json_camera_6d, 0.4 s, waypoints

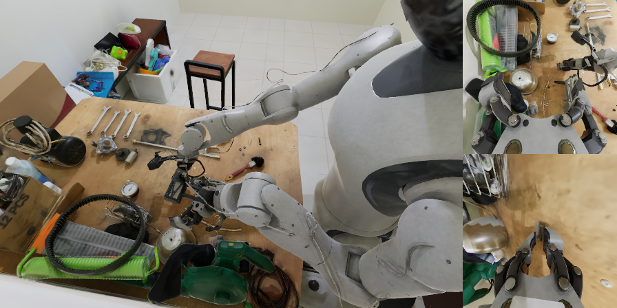R -224 142 867, -38 85 37, 3 -39 92, 14. L -141 137 616, -80 16 57, 24 -80 55, 120. Camera 812, 0 -57 -82
{"right": {"position": [-0.224, 0.142, 0.867], "rotation": [-0.923, -0.364, -0.125, 0.028, -0.386, 0.922], "gripper": 0.014}, "left": {"position": [-0.141, 0.137, 0.616], "rotation": [-0.543, -0.582, -0.605, 0.239, -0.798, 0.553], "gripper": 0.120}}

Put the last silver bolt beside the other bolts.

{"right": {"position": [-0.221, 0.132, 0.867], "rotation": [-0.924, -0.362, -0.124, 0.028, -0.387, 0.922], "gripper": 0.014}, "left": {"position": [-0.141, 0.137, 0.617], "rotation": [-0.544, -0.582, -0.605, 0.239, -0.798, 0.553], "gripper": 0.121}}
